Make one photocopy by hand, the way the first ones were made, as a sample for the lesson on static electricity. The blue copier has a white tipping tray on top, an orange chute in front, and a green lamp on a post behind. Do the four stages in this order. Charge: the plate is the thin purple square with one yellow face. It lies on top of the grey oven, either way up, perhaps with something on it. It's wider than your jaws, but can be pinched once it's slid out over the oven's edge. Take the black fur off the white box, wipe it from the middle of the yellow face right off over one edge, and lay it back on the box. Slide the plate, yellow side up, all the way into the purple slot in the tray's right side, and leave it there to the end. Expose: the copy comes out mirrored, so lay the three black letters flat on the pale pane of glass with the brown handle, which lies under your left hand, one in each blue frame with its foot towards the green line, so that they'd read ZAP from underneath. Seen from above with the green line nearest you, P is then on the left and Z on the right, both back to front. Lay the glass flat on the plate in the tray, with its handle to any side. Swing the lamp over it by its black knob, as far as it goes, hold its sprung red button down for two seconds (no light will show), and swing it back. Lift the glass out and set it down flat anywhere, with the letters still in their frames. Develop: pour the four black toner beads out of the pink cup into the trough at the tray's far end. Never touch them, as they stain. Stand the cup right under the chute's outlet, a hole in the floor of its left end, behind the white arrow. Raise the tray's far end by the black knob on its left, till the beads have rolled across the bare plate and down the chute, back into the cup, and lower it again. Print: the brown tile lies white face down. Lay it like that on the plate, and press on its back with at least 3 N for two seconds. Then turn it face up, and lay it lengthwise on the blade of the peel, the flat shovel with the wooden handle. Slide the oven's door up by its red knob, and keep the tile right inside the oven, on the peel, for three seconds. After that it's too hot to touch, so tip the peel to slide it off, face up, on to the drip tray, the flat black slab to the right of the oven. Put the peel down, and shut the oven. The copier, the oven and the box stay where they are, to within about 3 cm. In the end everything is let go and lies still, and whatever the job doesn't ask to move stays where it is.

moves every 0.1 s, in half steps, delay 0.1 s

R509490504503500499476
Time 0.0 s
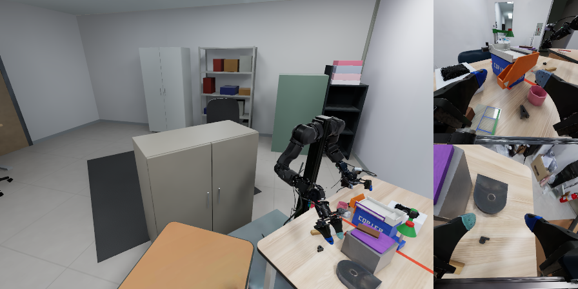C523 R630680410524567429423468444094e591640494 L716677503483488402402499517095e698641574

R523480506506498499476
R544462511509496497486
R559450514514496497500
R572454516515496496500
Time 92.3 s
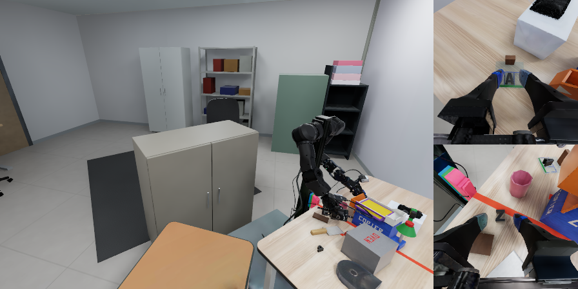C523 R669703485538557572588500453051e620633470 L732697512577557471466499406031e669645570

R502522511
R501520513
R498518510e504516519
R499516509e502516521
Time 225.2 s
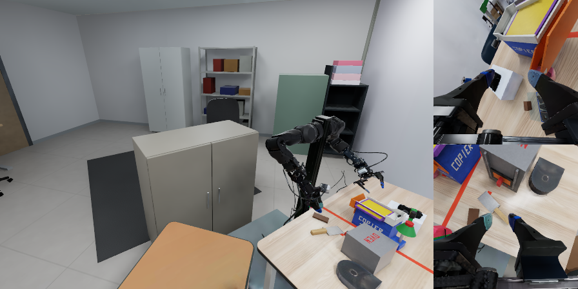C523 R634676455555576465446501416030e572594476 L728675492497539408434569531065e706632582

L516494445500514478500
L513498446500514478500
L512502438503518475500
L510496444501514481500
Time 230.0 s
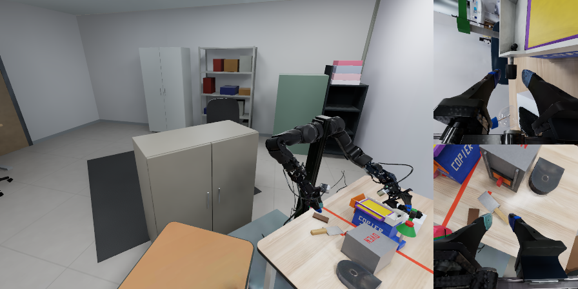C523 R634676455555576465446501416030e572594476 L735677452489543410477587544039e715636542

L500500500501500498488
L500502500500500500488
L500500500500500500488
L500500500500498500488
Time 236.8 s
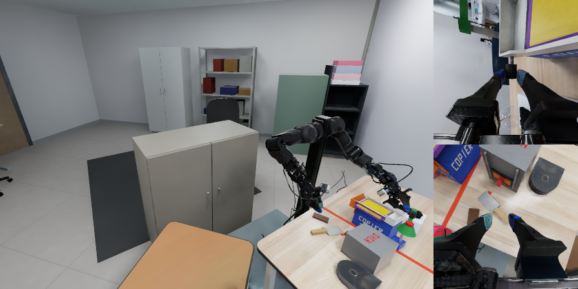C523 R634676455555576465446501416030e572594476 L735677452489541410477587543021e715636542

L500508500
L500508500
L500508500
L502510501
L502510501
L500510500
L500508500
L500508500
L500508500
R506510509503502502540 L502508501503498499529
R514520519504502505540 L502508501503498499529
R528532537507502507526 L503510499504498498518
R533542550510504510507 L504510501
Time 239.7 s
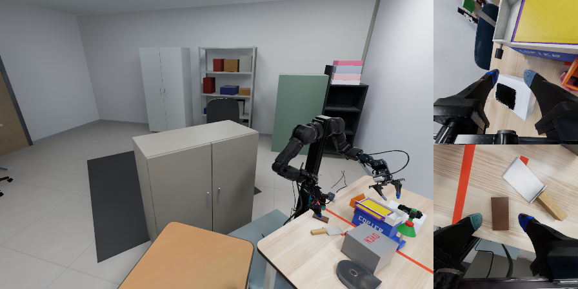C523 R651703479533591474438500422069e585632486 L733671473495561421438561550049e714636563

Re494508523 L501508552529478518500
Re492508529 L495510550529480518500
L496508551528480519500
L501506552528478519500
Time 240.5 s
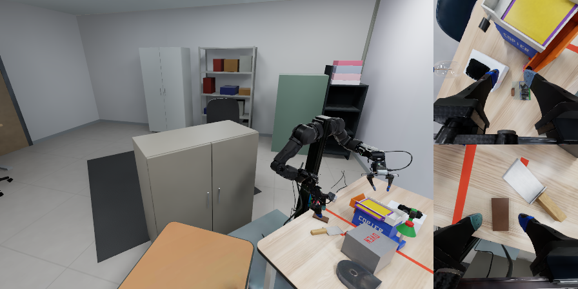C523 R651703479534590474438500421069e583634491 L730671490491581443410518540049e719627572

L503504534519486511500
L506506523512494504500
Re498506523 L508506520512494501500e514474505
Re498508528 L506506523512492504500e515470506
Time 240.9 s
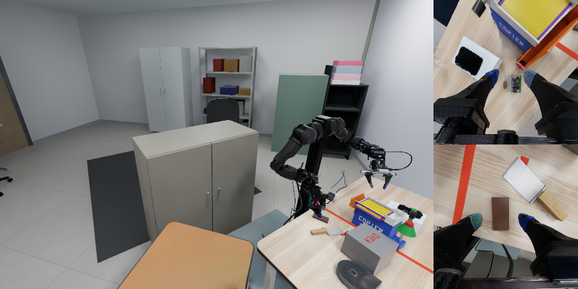C523 R651703479534590474439500421069e583634494 L729671494489585448407509535049e721623573

L505504525514492505500
L504504522513492506500
L506504523514494505500
Re501504520 L507506522513494502500
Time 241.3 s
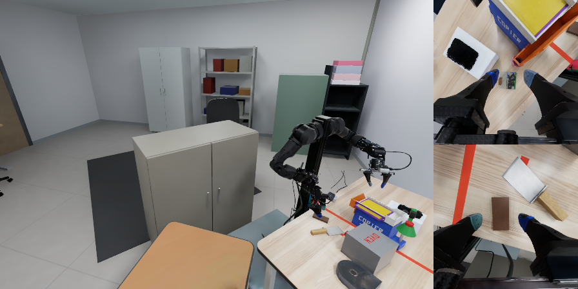C523 R651703479534591474438500421069e583635497 L728670497485586452405501530049e723620574

Re501504520 L510506514508496498500
L508506510e506490502
L508506510e504490501
L508506510
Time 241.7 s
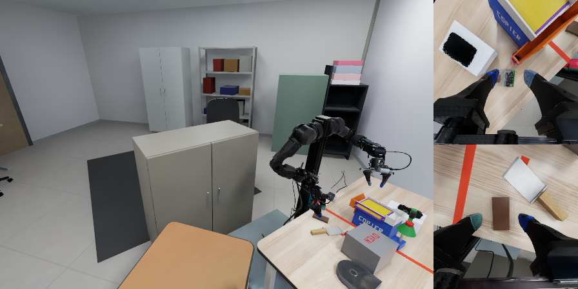C523 R651703479534591474438500421069e583636499 L729670498486587453404500529049e724618575

L507506507
L507506507
L507506507
L506506509
L506506509
L506506509
L508508510
L508508510
L507506507
L505506506
L503518514504496498496
L499532519503492499500
L493554531503486499500
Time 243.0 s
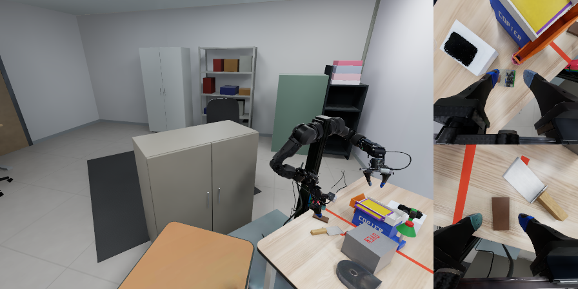C523 R651703479534591474438500421069e583636499 L729672499487587452403500526046e723618576

L491566538503480499500
L492552533506488499500
L489552529503488499500
L491556530501484498500
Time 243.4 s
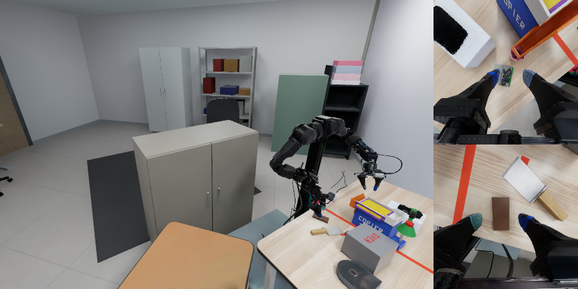C523 R651703479534591474438500421069e583636499 L728681503494586449401502515045e720619579

L485562536506484502500
L489550529504488501500
L495544521502492501500
L497540518504494501500
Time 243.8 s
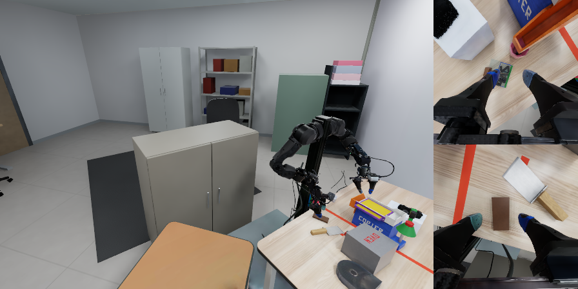C523 R651703479534591474438500421069e583636499 L725690507497586448400501506045e718621581

L500534514504494501500
L499528512
L501526513
L499526512506498499500
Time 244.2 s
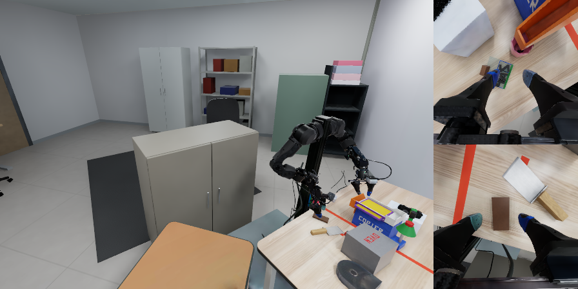C523 R651703479534591474438500421069e583636499 L726695508499586448400500503045e716624581

L500524510
L499522509504496501500
L500518510
L499512509
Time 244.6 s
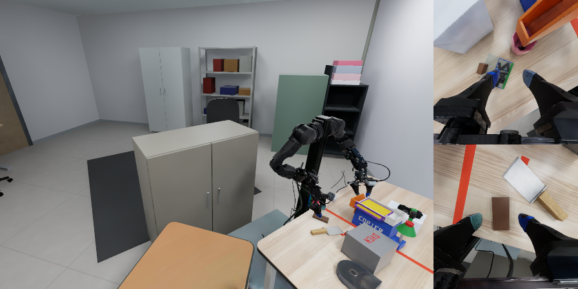C523 R651703479534591474438500421069e583636499 L725698508500586449400500500045e715625580

L500510507
L500508507
L500508507
L500508507
L500508507
L500508507
L500508507
L500508507
L501504506
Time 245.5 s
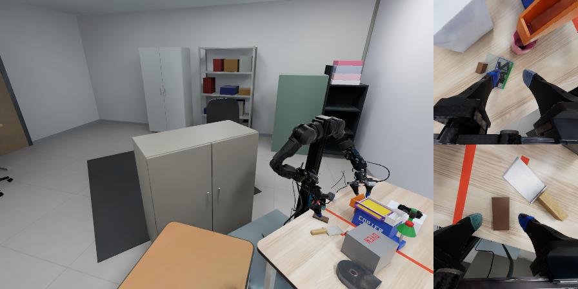C523 R651703479534591474438500421069e583636499 L725699509500586449400500500045e715625580

L501502503
hold
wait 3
L503508499
L505514496
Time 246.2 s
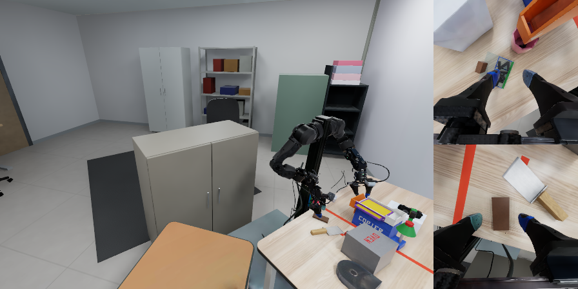C523 R651703479534591474438500421069e583636499 L726699509500587450400500500045e715626579

L508520491
L511524488498502499500
L507516493
L506512495
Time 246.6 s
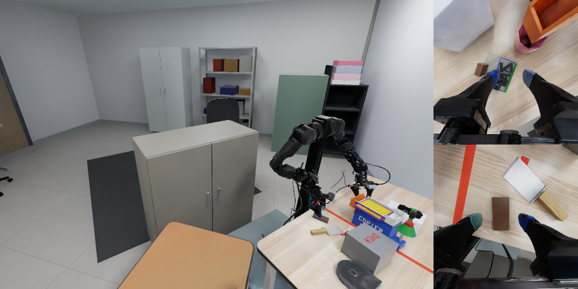C523 R651703479534591474438500421069e583636499 L727704508500587451400501501045e714629577

L508514491
L506508492
L505508493
L505510493
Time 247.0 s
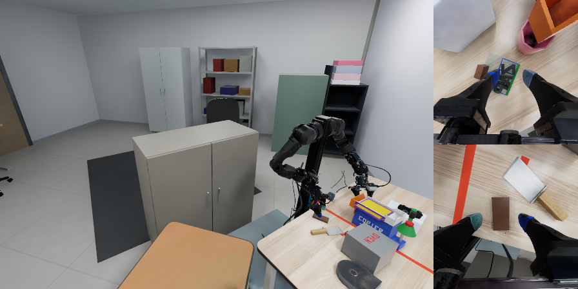C523 R651703479534591474438500421069e583636499 L728706507500587451400501501045e714631575

L505510493
L505510493
L506510492
L506510492
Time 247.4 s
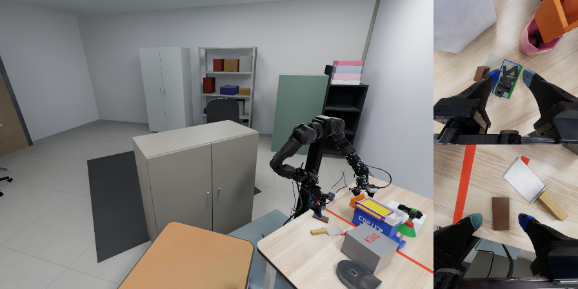C523 R651703479534591474438500421069e583636499 L729708506500587450400501501045e713632574

L503506495
L502500497
hold
L499498497
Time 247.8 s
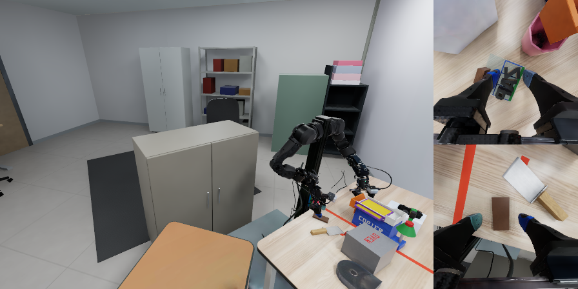C523 R651703479534591474438500421069e583636499 L730709506500587450400501501045e713633573

L499498497
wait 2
L499500497500500500494
L499500497500500500494
L499500497500500500488
L500500500500500500488
L500500500500500500488
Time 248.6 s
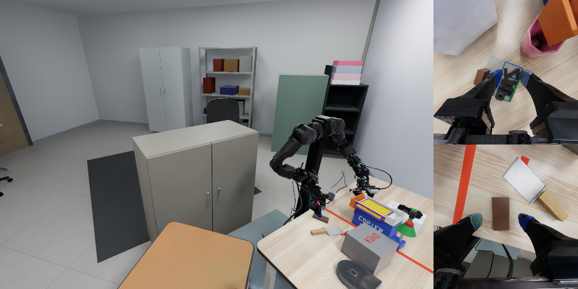C523 R651703479534591474438500421069e583636499 L730709505500587450400501501030e713633573

L502500501500500500488
L502500501500500500489
L502500501500500500489
L502500501500500500494
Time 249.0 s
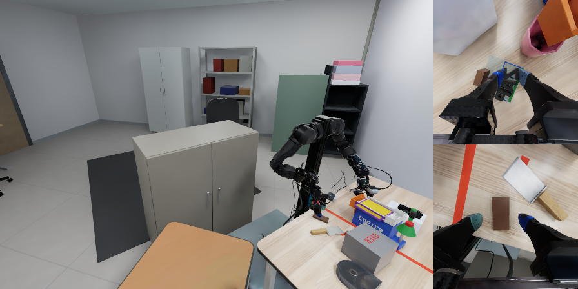C523 R651703479534591474438500421069e583636499 L730709505500587450400501501029e713633573

L502500501501500498494
L502500501501498498494
L502500501500500500504
hold
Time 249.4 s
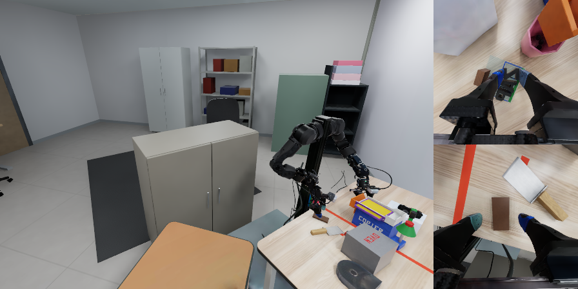C523 R651703479534591474438500421069e583636499 L730709505500586450400501501029e713633573

hold
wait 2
L500496500
L500492500
L498478499
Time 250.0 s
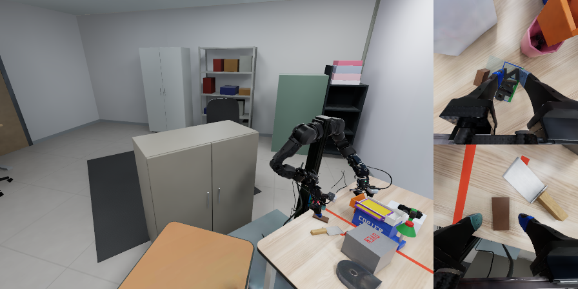C523 R651703479534591474438500421069e583636499 L729708505500586450400501502029e714632573

L500468500500504500500
L502470501500516500500
L500476500500528500500
L499482497499532497500
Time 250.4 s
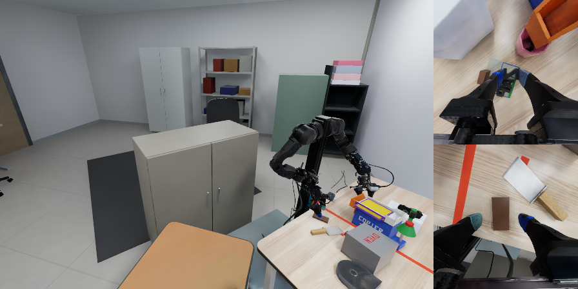C523 R651703479534591474438500421069e583636499 L728703505493587450401499513029e716630574

L501486496499532497500
L502500501500524500500
L506508499500514500500
L502516501503512499500
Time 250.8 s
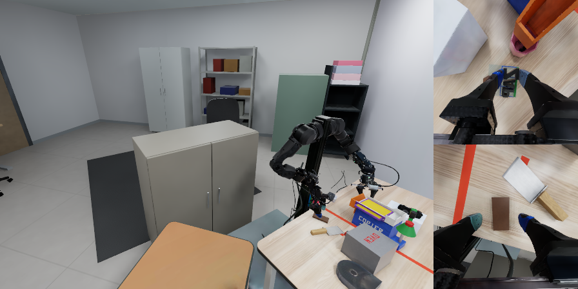C523 R651703479534591474438500421069e583636499 L729702505486587452405501530029e718628572

L498512499500508500500e513494485
L499506497e511492491
L502502504
L506500502
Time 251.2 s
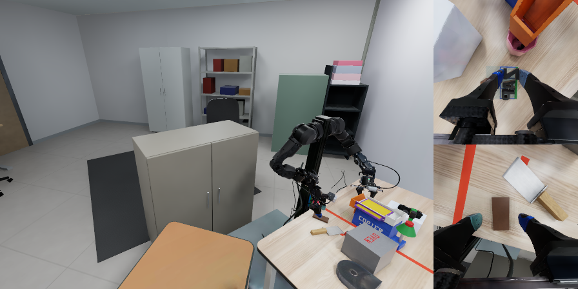C523 R651703479534591474438500421069e583636499 L728704504482586453406500535029e719628570

hold
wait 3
L504502498
L506504499
L503510499
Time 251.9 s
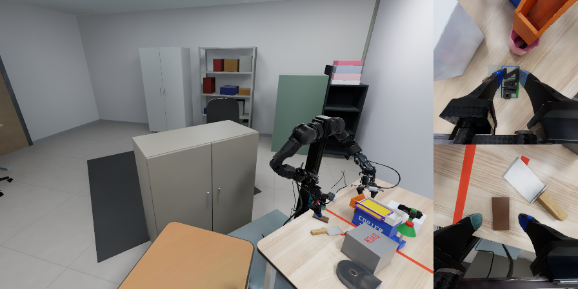C523 R651703479534591474438500421069e583636499 L729704504484586452406501533029e719628570

L498514499
L495512497
L495512497e511494488
L497514498e511494488
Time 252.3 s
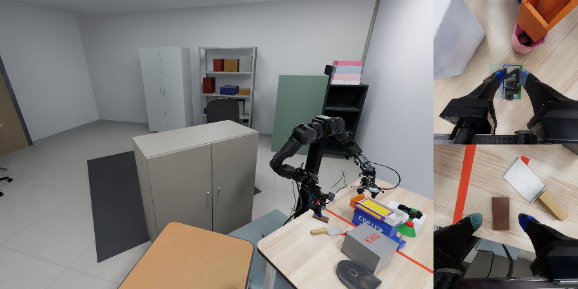C523 R651703479534591474438500421069e583636499 L729707504483586452406501534029e719629568

L498514503
L503508502
hold
L495502497
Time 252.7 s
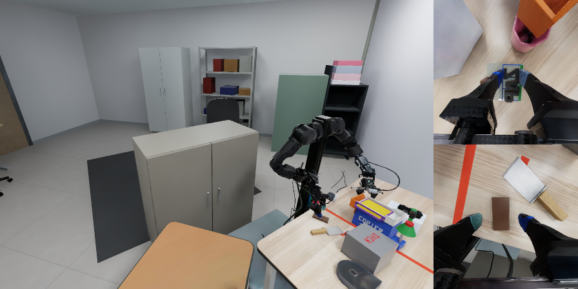C523 R651703479534591474438500421069e583636499 L730708505484587453406501534029e720628567

L495502497
L497502498
L497500498
L497500498
L495500497
L495500497
L495500497
L497500498
L497500498
L497500498
L495500497
L494500498
L492500497
L491500496
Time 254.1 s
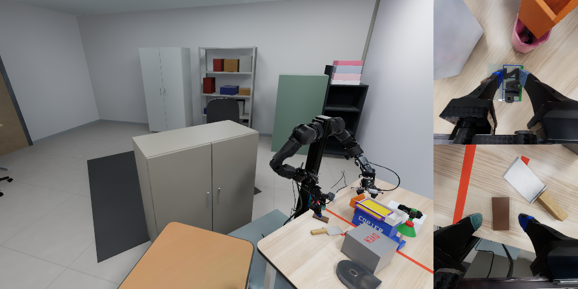C523 R651703479534591474438500421069e583636499 L730708504484586452406501534029e720628567

L491502499
L491502499
L493502500
L494502498
